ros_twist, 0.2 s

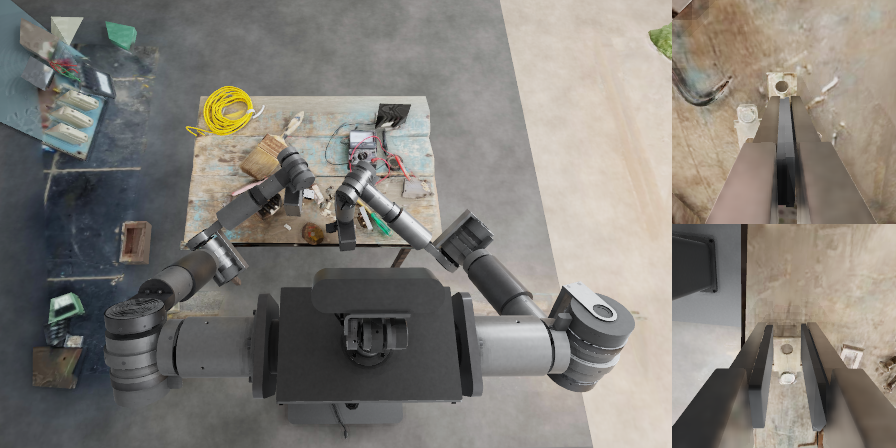R 363 15 24, 0 0 -100, 99 11 0, 12. L 475 162 16, 0 -1 -100, -100 7 0, 0. Camera -43 55 1203, 35 -1 -94, 0 -100 1

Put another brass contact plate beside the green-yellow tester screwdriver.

right_twist: {linear: {x: 0.000, y: 0.000, z: 0.000}, angular: {x: 0.00, y: 0.00, z: 0.00}}
right_gripper: {position: 0.010}
left_twist: {linear: {x: -0.004, y: -0.019, z: 0.030}, angular: {x: 0.02, y: 0.01, z: 0.00}}
left_gripper: {position: 0.021}
